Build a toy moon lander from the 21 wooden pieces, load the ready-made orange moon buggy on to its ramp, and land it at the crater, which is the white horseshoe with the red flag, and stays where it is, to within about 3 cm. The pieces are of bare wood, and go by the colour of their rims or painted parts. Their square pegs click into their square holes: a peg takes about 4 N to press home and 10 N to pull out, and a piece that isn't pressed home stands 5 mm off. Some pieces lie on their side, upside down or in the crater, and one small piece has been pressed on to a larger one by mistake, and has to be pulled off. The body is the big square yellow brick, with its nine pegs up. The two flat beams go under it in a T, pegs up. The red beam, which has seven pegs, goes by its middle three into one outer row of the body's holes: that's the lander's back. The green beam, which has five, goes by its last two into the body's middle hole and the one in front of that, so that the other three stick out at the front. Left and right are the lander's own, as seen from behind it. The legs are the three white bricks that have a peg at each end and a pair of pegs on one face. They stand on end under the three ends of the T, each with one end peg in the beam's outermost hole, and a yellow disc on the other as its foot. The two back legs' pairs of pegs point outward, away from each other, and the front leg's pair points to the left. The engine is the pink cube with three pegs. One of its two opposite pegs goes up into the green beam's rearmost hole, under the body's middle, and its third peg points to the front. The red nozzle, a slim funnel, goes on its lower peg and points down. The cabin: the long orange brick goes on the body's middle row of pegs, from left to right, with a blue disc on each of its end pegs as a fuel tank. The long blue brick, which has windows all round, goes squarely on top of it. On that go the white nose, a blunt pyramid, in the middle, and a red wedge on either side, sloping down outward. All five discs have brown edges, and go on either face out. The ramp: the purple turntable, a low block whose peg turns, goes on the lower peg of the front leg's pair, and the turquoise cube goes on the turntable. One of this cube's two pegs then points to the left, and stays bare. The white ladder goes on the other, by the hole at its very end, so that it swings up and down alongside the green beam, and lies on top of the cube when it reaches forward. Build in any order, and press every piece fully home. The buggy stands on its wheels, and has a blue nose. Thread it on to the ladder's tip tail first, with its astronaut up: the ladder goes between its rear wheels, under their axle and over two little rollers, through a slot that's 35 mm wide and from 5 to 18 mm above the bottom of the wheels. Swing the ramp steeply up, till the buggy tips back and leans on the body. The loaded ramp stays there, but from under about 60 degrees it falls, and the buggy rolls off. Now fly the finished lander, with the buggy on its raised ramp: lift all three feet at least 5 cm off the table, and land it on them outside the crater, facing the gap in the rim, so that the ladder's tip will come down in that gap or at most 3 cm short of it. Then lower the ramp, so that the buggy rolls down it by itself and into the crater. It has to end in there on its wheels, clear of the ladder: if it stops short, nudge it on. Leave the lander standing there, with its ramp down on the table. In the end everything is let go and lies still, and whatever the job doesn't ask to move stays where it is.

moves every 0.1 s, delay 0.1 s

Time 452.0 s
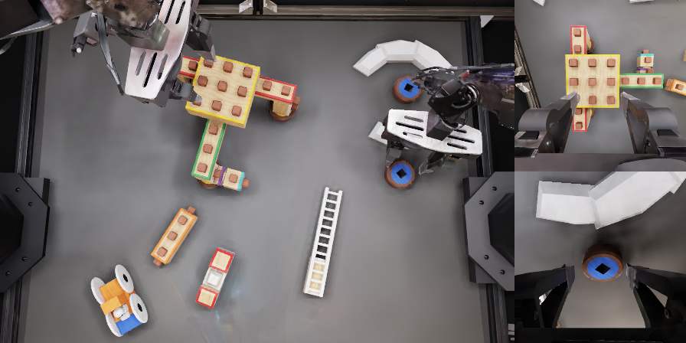C582 R570672274493596475402499522055 L485633297528596495474503403053

R501501499
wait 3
R500505499
R500508498
R499508498
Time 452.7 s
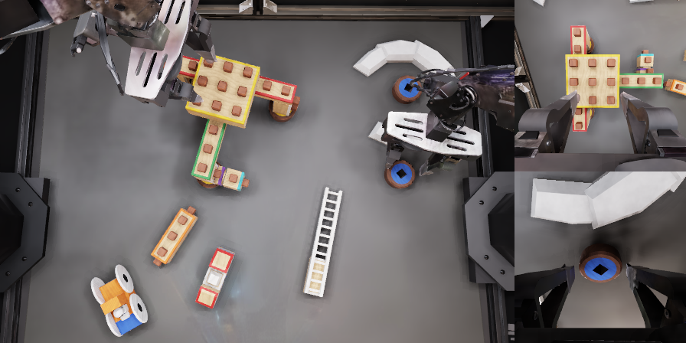C582 R570674273494596474402500521055 L485633297528596495474503403053

R499507498
R499507498
R499507498
R499506498
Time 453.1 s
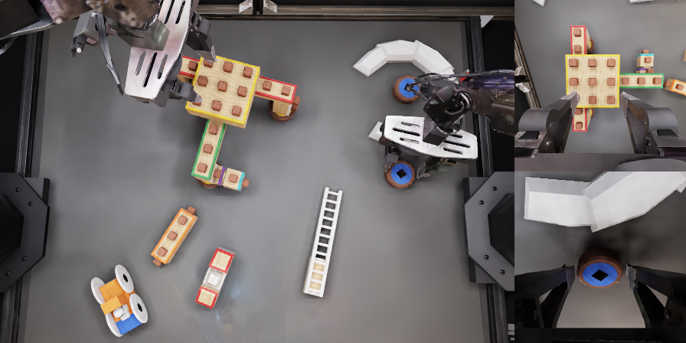C582 R570676273494596474402499521055 L485633297528596495474503403053

R499505499
R500503499
hold
hold
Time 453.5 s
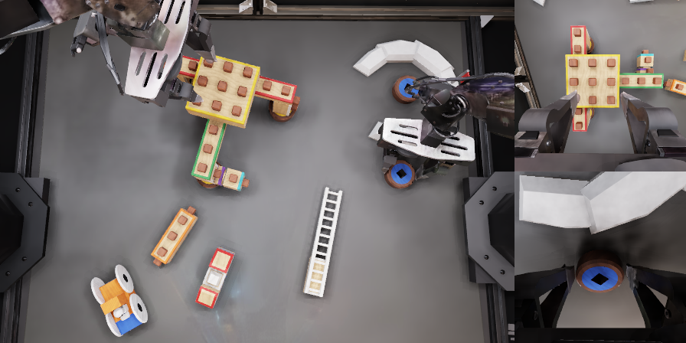C582 R570678272494596474402499521055 L485633297528596495474503403053

hold
hold
R499500500500500500460
R500500500500500500460
R500500500500500500460
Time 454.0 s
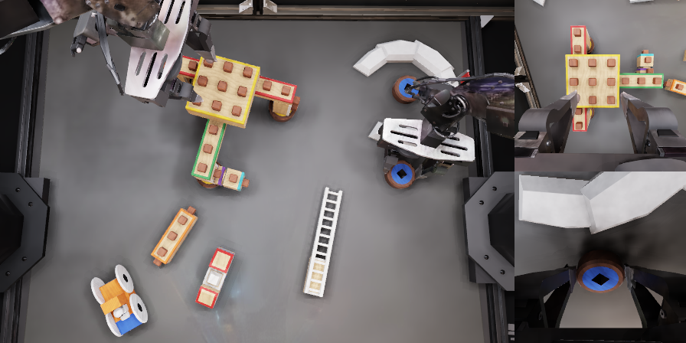C582 R570678272494596474402499521050 L485633297528596495474503403053

R500500500500500500460
R499500500500500500460
R499493500
R499486500
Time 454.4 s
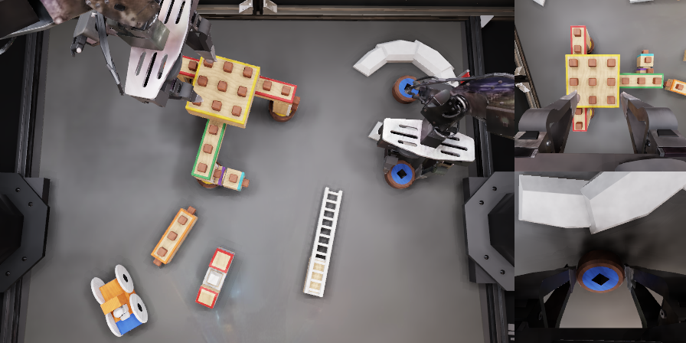C582 R570678272494596474402500521050 L485633297528596495474503403053

R490474501501502500490
R480466503503505500490
R468472501503508500490
R461481498503509500490
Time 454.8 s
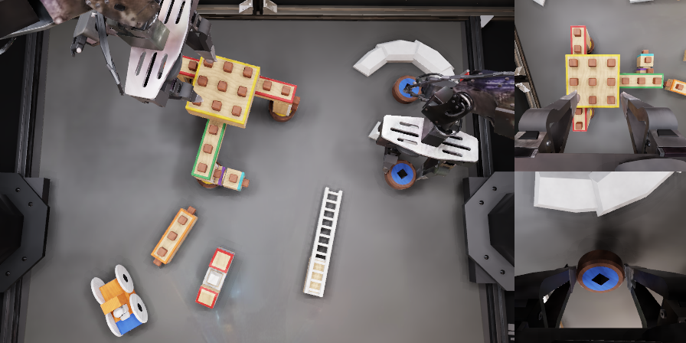C582 R565669271494597475404501527050 L485633297528596495474503403053

R456487497504509500490
R467492497503507500490
R468495495502507500490
R464496493502509501490
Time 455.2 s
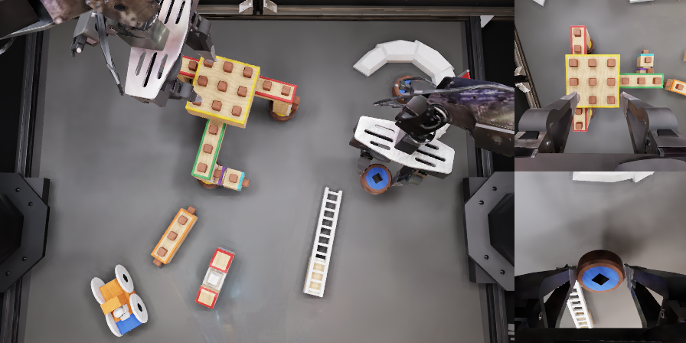C582 R554667268493597478407502537050 L485633297528596495474503403053

R458497490503510501490
R466496492502507502490
R468496489501507502490
R465495486501509502490
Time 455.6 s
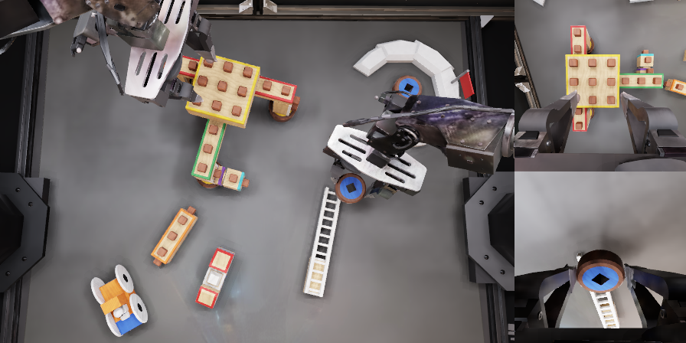C582 R543667264491598480411501546050 L485633297528596495474503403053

R460495482501509502490
R469495486501506502490
R470495484501507503490
R467495481500509503490
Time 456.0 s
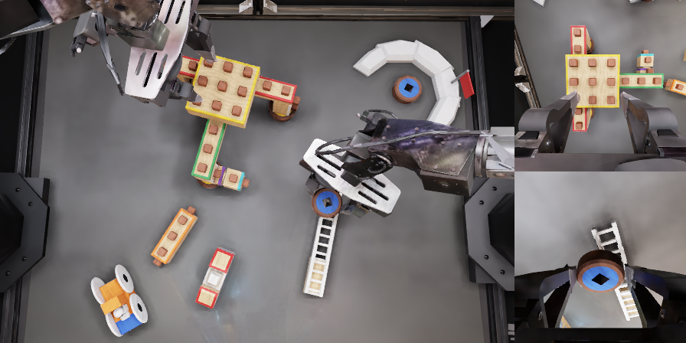C582 R533667257489598481416501555050 L485633297528596495474503403053

R464495476500509503490
R475495484500505502490
R475496482500505502490
R472497479499507503490
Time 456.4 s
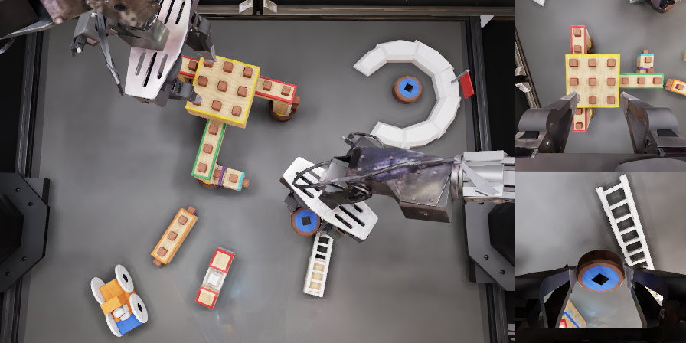C582 R524667249487597482422501562050 L485633297528596495474503403053

R475496480500506503490
R478499480499505503490
R480501484499505503490
R482501487499504503490
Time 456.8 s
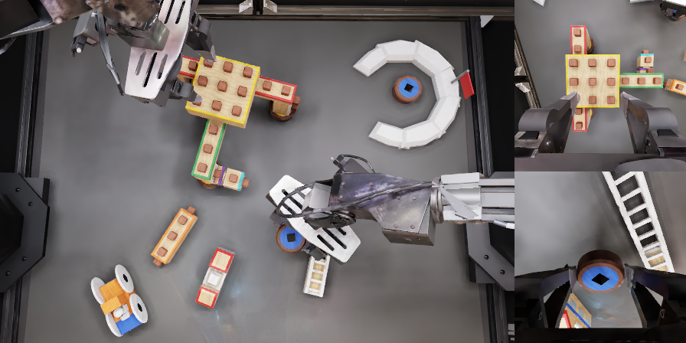C582 R518669242485597481426501567050 L485633297528596496474503403053

R485503491500503503490
R488504494500503502490
R490504496500503502490
R491501497
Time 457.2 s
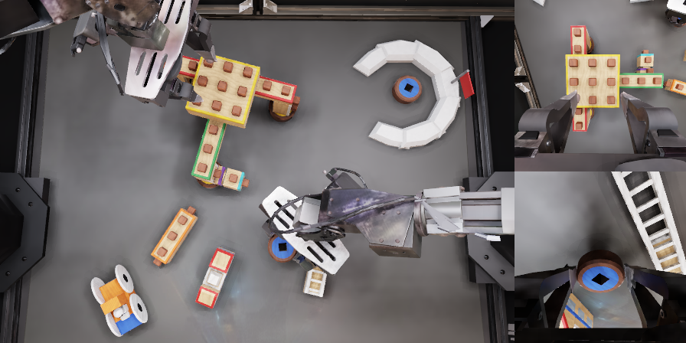C582 R516673238484597482428501569050 L485633297528596496474503403053

R493500499
R494501500
R494502501
R495500501
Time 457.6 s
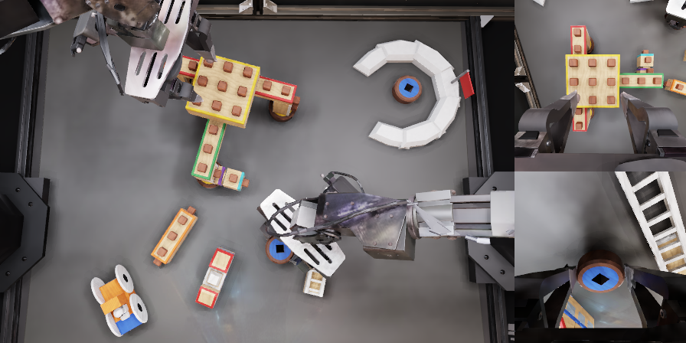C582 R515675238483597482429501570050 L485633297528596496474503403053

R497500500
R497501501
R498500501
R498498501
